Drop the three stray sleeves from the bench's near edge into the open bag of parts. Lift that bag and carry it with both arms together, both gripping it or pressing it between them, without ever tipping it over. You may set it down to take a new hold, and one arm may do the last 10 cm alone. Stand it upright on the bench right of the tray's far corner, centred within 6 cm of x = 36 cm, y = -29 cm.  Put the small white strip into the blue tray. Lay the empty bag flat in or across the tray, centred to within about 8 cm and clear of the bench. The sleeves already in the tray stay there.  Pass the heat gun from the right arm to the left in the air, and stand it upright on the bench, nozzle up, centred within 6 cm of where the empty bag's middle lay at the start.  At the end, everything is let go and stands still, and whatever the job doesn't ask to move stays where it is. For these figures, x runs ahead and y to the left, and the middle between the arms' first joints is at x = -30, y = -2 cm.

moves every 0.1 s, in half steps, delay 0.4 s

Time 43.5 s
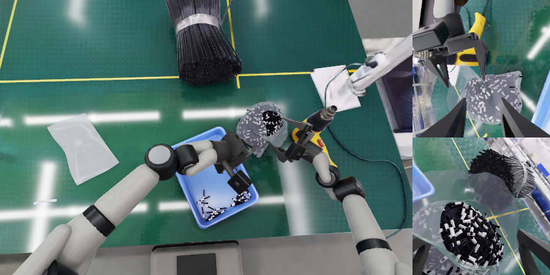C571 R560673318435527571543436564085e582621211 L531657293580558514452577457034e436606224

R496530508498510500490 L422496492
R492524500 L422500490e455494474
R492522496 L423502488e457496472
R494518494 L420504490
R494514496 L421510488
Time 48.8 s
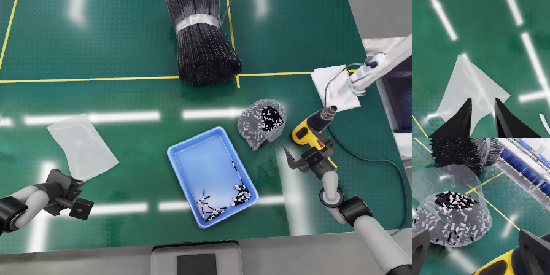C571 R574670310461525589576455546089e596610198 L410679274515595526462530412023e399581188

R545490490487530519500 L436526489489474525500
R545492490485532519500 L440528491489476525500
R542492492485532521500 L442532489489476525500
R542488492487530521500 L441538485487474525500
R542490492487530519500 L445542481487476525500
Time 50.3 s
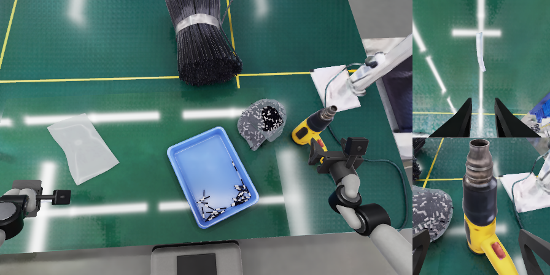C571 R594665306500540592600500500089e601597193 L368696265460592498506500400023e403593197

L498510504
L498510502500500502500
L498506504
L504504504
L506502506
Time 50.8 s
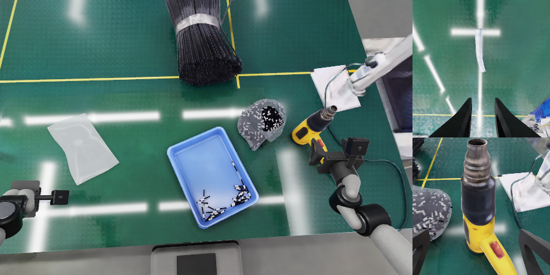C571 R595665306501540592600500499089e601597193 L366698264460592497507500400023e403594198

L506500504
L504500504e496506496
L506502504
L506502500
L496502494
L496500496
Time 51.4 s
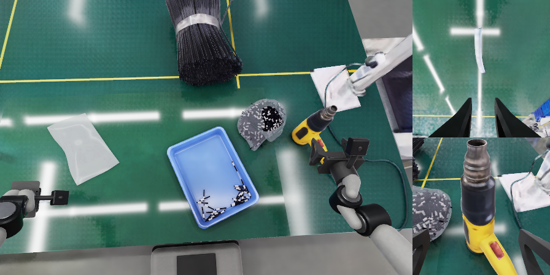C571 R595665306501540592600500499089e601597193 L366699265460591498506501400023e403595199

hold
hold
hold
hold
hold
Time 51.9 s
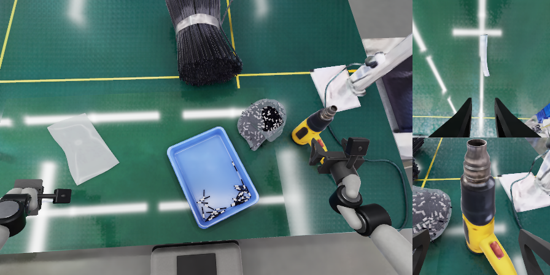C571 R595665306501540592600500499089e601597193 L367699266460592498506500400023e403596198

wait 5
L500522500500496500500
L498542500500490500500
L500538496498492500500
L514538499498496498500
L508532506500496498500
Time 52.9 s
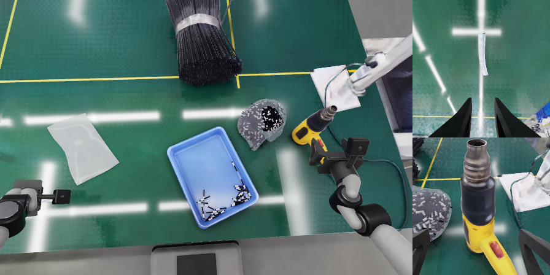C571 R595665306501540592600500499089e601597193 L365700265460591498507501400023e404597199

L502530506502494500500
L506528500
L510524503
L506516506
L504514506
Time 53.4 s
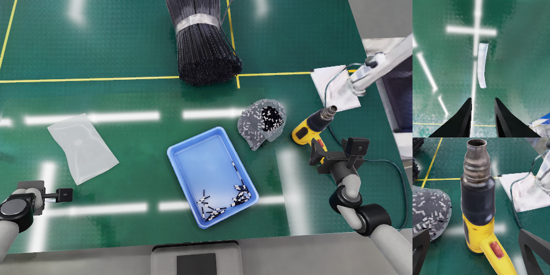C571 R595665306501540592600500499089e601597193 L364708264460591493515499401023e406604202

L506516504
L508514504
L508514504
L506514506
L506512504
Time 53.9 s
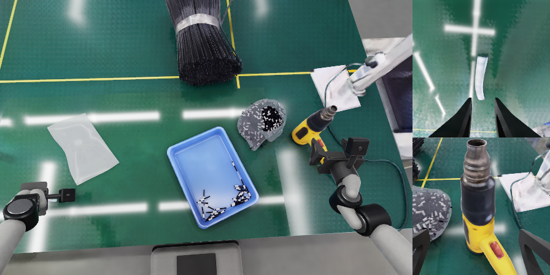C571 R595665306501540592600500499089e601597193 L364711264459591493516500401023e408607203

L508510502500500498483
L508506504500500498483
L508504506500502498493
L506502504
L506502504
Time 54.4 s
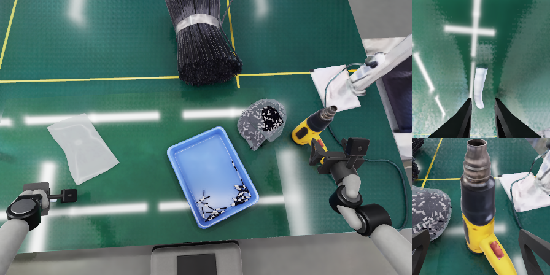C571 R595665306501540592600500499089e601597193 L364714264459591493516500401014e409609203

L506502502
L506502502
L504502502
L504500504
L504500502
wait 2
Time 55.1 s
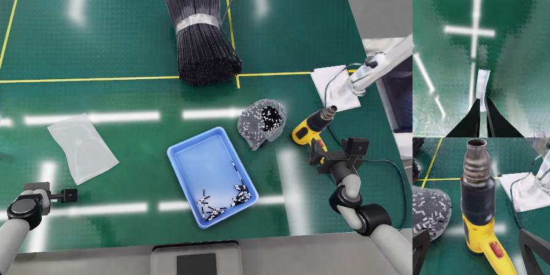C571 R595665306501540592600500499089e601597193 L364714264460591493515499401006e408608203

L504456502500500500495
L508412502500500500495
L523388511502506502495
L521384513504510506507
L546428508502514502500
L556464507500512500500
L560484503498512500500
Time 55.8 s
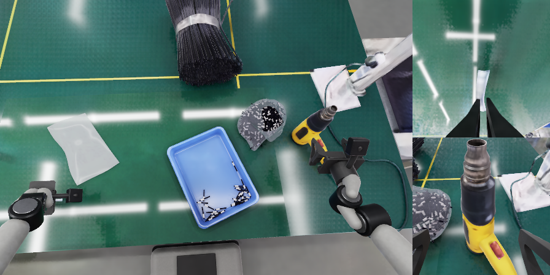C571 R595665306501540592600500499089e601597193 L371703266461592495510499401006e406601201

L560490505498512502500
L561488513500514502500
L565490515502516502500
L569494514500516502500
L567494513500514502500
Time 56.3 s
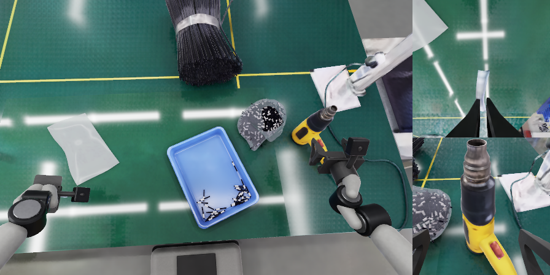C571 R595665306501540592600500499089e601597193 L386694268461592500498499400006e404591198

L567492515500514502500
L567492513500514502500
L567494513500514502500
L569494514500516502500
L569494514500516502500
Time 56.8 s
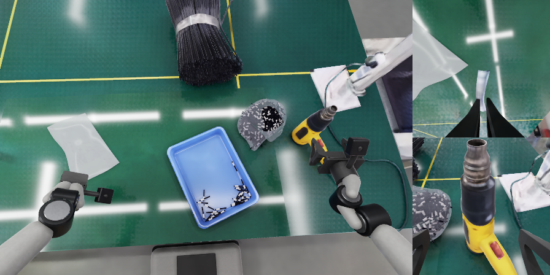C571 R595665306501540592600500499089e601597193 L404693272461592506484500401006e406590201

L569494516500514502500
L567494515502514502500
L569494514502516502500
L569494512500516502500
L569494514500514502500
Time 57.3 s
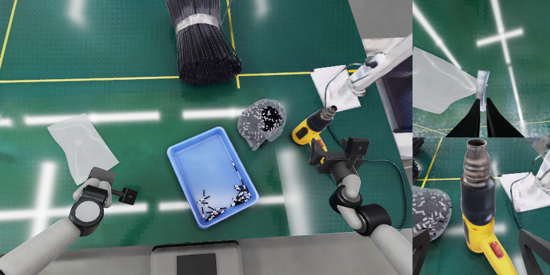C571 R595665306501540592600500499089e601597193 L422692276462592511470499404006e411592206

L569492516500514502500
L569494516500516502500
L565496515500516502500
L565496513500514502500
L565496513500514502500
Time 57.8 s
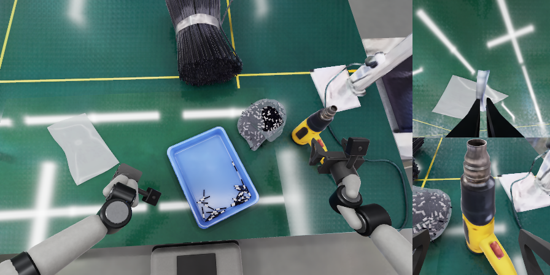C571 R595665306501540592600500499089e601597193 L441692279464592517457500410006e417593211

L567496513500516502500
L565498515500516502500
L567498515500516502500
L567500513500514502500
L567510513500514502500
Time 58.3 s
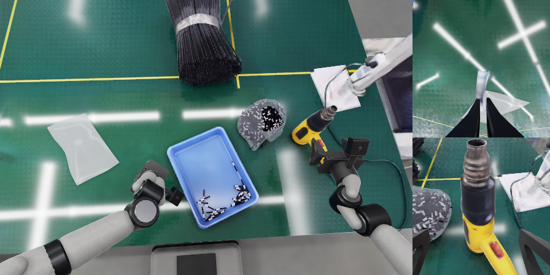C571 R595665306501540592600500499089e601597193 L460691283467592522445500416006e424596217

L565520513500516502500
L564528511500516500500
L560538511500512500500
L555546513500508500500
L550548509500508500500
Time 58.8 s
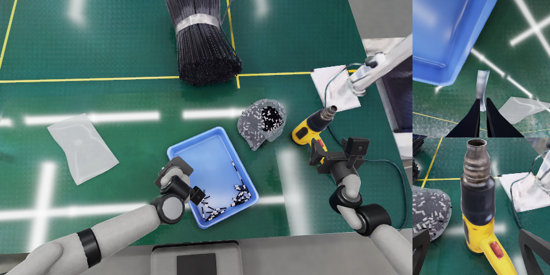C571 R595665306501540592600500499089e601597193 L477693287470591527434500425006e434600222

L534532504
L524528503
L514528509
L514532505
L514526501
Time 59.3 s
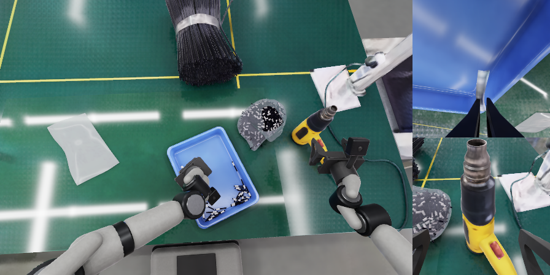C571 R595665306501540592600500499089e601597193 L490702288472592529427499431006e445608224

L512520503
L508516504
L504514502
L502512502
L502512502
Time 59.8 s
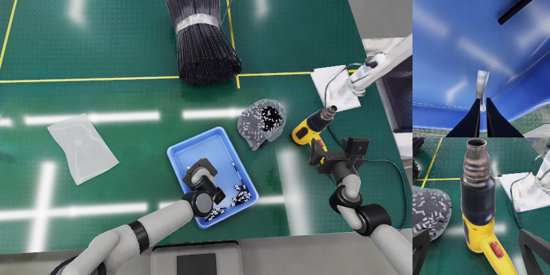C571 R595665306501540592600500499089e601597193 L493708290472591529427499431006e451612224

L502512504
L502512502
L500508502
L498504500
L496502502
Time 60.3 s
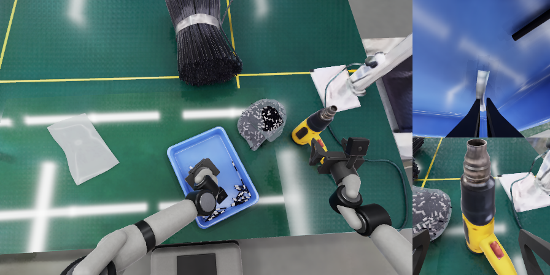C571 R595665306501540592600500499089e601597193 L495711290472591529427499431006e454614224

L494502502
L494502502
L494502502
L494502502
L494500502
L496500502
hold
L498500500500500500518
L498500500500500500518
L500500500500500500512
hold
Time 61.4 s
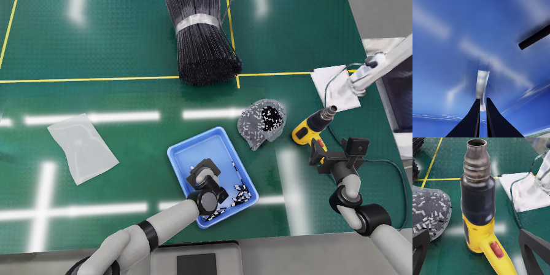C571 R595665306501540592600500499089e601597193 L496712291472591529428500431006e455615224

hold
hold
hold
L496452500
L492406500
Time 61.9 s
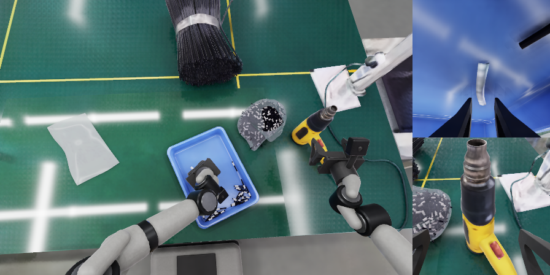C571 R595665306501540592600500499089e601597193 L496712291472591529428500431023e452613224

L460382506
L423392510
L394414501500496504500
L386424498
L426456498
L466484500
L496504494
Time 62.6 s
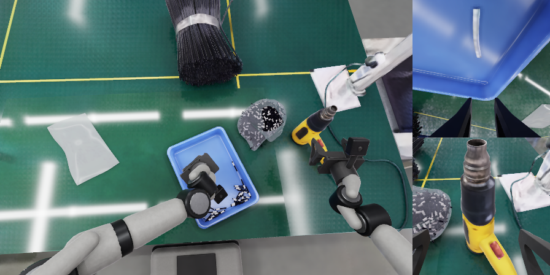C571 R595665306501540592600500499089e601597193 L488688290474592530427502432023e441601224

L505506490
L502504494
hold
hold
L504498502e500502500
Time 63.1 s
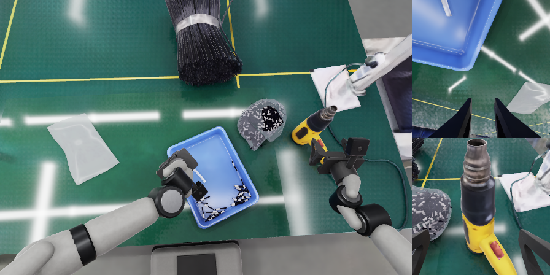C571 R595665306501540592600500499089e601597193 L477682290472591530428500431023e432593222

L511496515502504496500e498510500
L518494531504508492500e494524500
L516490549509510490500e490536497
L501490560512510491500e484546495
L487496565512510491500e482554491
L459504566512508495500e479560487
L427514564512506501500e477564481
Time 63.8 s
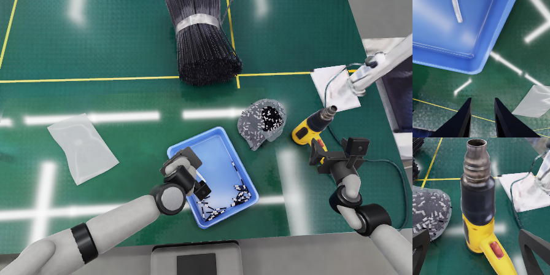C571 R595665306501540592600500499089e601597193 L483681295479592533424506436023e431598221

L399530555508502506500e475568477
L374546542503498510500e477570471
L353560522499496514500e478568467
L338572502495494520500e478566463
L333582481491492522500e480560461
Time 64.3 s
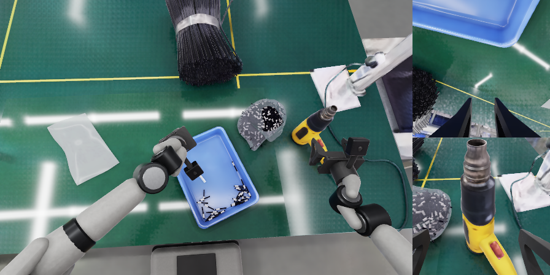C571 R595665306501540592600500499089e601597193 L472679314486587547418516445023e427612218

L338584464487490521500e484554461
L350580452485490519500e486546463
L372568449485492517500e488536469
L400552455487494515500e491526476
L436532469491496510500e495516484
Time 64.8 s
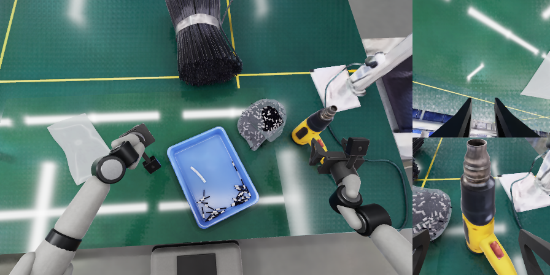C571 R595665306501540592600500499089e601597193 L438692315473586543419503442023e423625211

L469514484496496504500e496506492
L484504495
L486500497
L484500497
L486500499
